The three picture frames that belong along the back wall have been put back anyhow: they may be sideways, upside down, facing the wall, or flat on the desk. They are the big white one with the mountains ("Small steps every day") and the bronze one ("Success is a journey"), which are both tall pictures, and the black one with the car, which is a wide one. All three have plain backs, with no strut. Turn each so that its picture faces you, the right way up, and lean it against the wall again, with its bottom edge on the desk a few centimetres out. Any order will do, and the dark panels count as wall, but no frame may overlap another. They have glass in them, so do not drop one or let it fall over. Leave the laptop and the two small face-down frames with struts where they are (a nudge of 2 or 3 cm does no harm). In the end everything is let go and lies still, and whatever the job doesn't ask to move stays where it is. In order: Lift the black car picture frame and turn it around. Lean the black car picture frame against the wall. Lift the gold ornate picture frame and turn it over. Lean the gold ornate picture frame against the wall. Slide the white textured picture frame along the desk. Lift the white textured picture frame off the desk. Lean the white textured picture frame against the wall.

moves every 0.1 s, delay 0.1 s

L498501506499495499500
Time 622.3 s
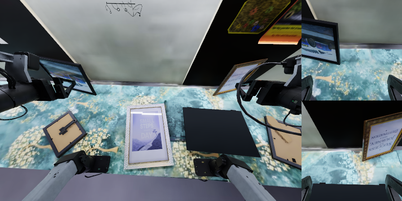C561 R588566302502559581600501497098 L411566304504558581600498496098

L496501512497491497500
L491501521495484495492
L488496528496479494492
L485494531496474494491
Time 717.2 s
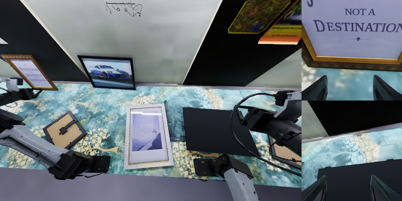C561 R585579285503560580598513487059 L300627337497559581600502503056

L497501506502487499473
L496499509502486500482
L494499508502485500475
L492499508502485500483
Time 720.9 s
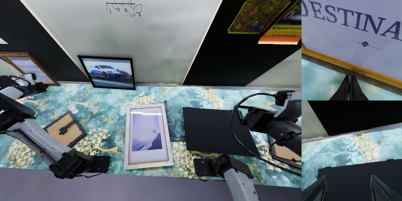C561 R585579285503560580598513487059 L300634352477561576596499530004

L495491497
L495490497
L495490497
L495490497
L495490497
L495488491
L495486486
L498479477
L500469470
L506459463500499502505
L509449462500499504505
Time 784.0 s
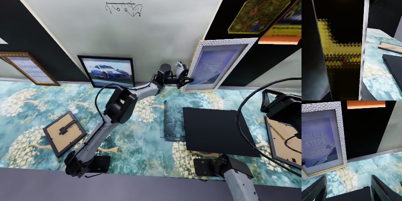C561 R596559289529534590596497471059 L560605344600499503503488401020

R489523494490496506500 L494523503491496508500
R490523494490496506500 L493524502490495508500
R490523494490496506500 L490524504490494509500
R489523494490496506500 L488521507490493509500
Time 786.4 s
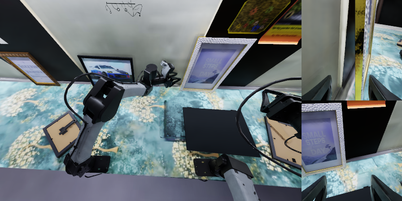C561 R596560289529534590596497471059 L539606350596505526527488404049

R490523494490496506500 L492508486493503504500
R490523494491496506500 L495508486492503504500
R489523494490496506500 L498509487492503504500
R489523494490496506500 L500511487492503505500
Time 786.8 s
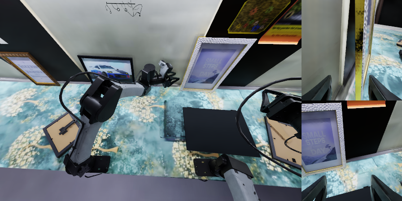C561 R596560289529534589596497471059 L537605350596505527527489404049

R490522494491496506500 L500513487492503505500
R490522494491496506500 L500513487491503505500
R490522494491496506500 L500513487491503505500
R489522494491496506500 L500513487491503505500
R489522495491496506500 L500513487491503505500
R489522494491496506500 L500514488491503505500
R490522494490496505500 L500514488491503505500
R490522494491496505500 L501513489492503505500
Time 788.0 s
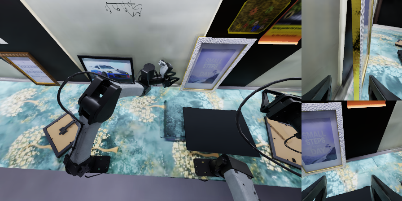C561 R596560289529534589596497471059 L537604349597505526526489404049

R489522494491496506500 L501515491492502505500
R489522494491496506500 L488509489490499507500
R490522494491496505500 L476504486488495509500
R490522494491496505500 L465498485487491511500
R491521494491496505500 L460492487487489511500
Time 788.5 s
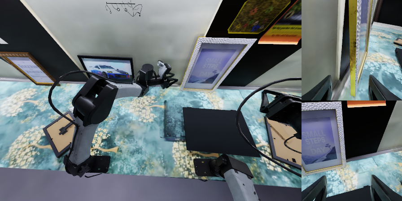C561 R596560289529535589596497471059 L533604346596509527528486405049

R491519494492496505500 L460496489487488511500
R491519495492496505500 L459505487485488512505
R491518495492497505500 L458513485484487514505
R492518495492497504500 L457517483483487514500
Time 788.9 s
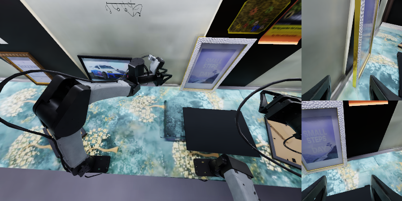C561 R595561289527536589596497472059 L520593343592514537539485409052

R492518494492497504500 L456515482483487514500
R493518494492497504500 L455514482483487513500
R493518494492497504500 L455516481483487513500
R492518494492497504500 L454519480483487513500
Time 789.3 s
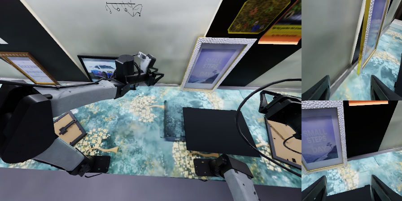C561 R595561289527536589596497472059 L505586339584523549553482417053

R492518495492497504500 L454522479482486514500
R492518495492497504500 L454523478482486513500
R493518494492498504500 L453523477482487513500
R493518494492498505500 L452524476482487512500
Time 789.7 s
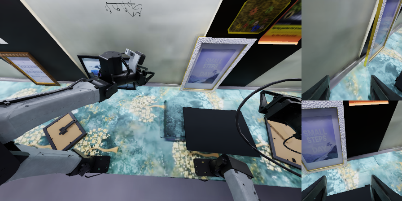C561 R595561289527536589596497472059 L494582335576530558564482425053

R493518494492497505500 L452525476482487512500
R492518495492497505500 L453526474482487512500
R492517495492497504500 L453526473482487511500
R492517495492497504500 L453527472482487511500
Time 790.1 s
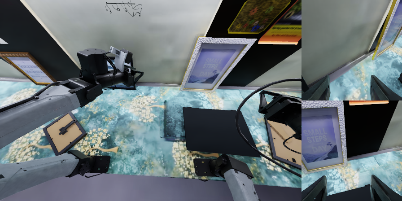C561 R595561289527536589596497472059 L480578331566537566574483435053

R493517494492498504500 L453527472482487510506
R493517494492498504500 L453528471482488510506
R493517495492498504500 L453529470482488509500
R493517495493497504500 L454530469483488509500
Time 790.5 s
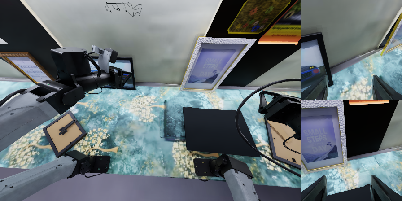C561 R595561289527536589596497472059 L466575326555542572583484446059

R493517495493497504500 L455530468483488508500
R493517495493497504500 L456529468483488508500
R492517495493497504500 L456529468483488507500
R492516495493497504500 L457529467483488507500
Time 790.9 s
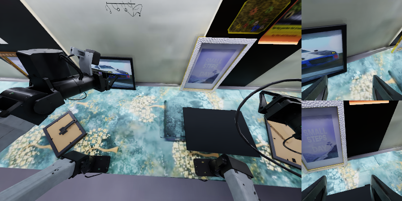C561 R595561289527536589596497472059 L452572320543546578590486458059

R493516495493497504500 L458529465483488507500
R493516495493498504500 L459529464483488506500
R493516495493497504500 L460529463483488506500
R493516495493497504500 L460528463484488506500
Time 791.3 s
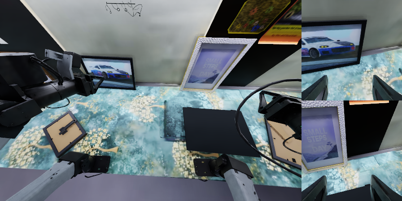C561 R595561289527536589596497472059 L438570313530549582595488472059

R493516495493498504500 L462527463483488506500
R493516495493497504500 L463525462483487505500
R493516495493498504500 L466523462483487504500
R493516495493498504500 L478520470485491503500
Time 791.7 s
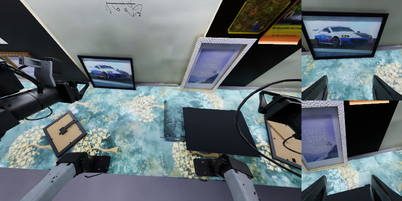C561 R595561289527536589596497472059 L425570305515553583599492487059

R493516495493498504500 L482517471486492503500
R493516495493497504500 L484517472486493502500
R493516495493497504500 L482515471487492502500
R493516495493497504500 L485515473487493501500
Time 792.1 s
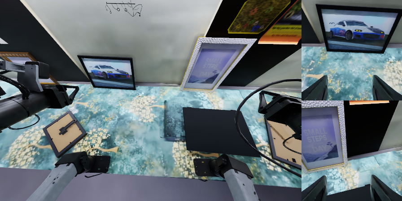C561 R595561289527536589596497472059 L418569299505556583600496497059

R493516495493498504500 L490515476488494501500
R493516495493497504500 L494517480488496500500
R493516495493498504500 L495518482488496499500
R493516495493498504500 L495518483488496499500
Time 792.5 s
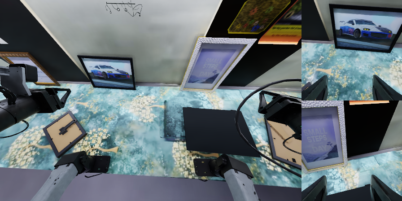C561 R595561289527536589596497472059 L414567295498556583600499503059

R493516495493498504500 L496515483489496499500
R493516495493497504500 L496514482489497499500
R493516495493497504500 L496514482489496499500
R493516495493498504500 L497515483489497499500
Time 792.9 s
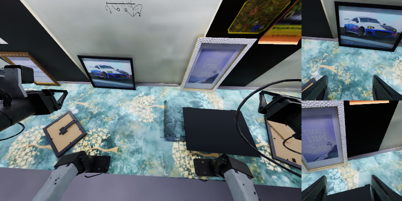C561 R595561289527536589596497472059 L411567293494557582600500507059

R493516495493498504500 L500516486489498498500
R493516495493498504500 L501517488490499498500
R493516495493497504500 L502517489490499497500
R493516495493497504500 L502518489490499497500
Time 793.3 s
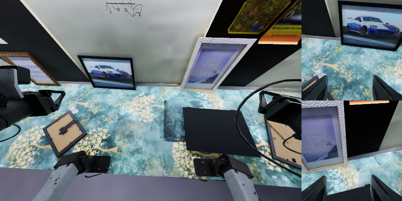C561 R595561289527536589596497472059 L410567292493558581600501508059

R493516495493498504500 L502518489490499497500
R493516495493498504500 L502517489490499497500
R493516494493498504500 L502517490490500497500
R493516495493497504500 L502517490491500497500
R493516495493497504500 L503517490491500497500
R493516495493498504500 L504517490491500497500
R493516495493498504500 L505517491491500497500
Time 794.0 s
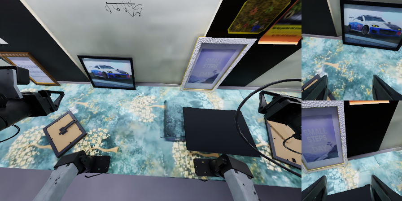C561 R595561289527536589596497472059 L410567291491558581600502510059

R493516495493498504500 L505517491491500497500
R493516495493497504500 L504517491490500497500
R493516494493497504500 L504517491491500497500
R493516495493497504500 L504517491491500497500
R493516495493497504500 L504517491491500497500
R493516495493498504500 L504517491491500497500
R493516495493498504500 L504517491491500497500
R493516495493498504500 L504516491491500497500
R493516495493497504500 L503514493492500497500
R493516495493498504500 L502510495494500498500
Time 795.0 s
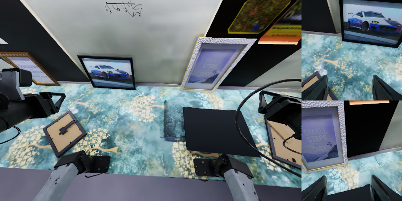C561 R595561289527536589596497472059 L410569290492561579600501509059

R493516495493498504500 L501508497496500498500
R493516495493498504500 L501506498497500498500
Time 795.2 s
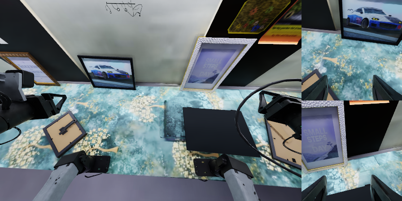C561 R595561289527536589596497472059 L410570289492563577600501509059

done
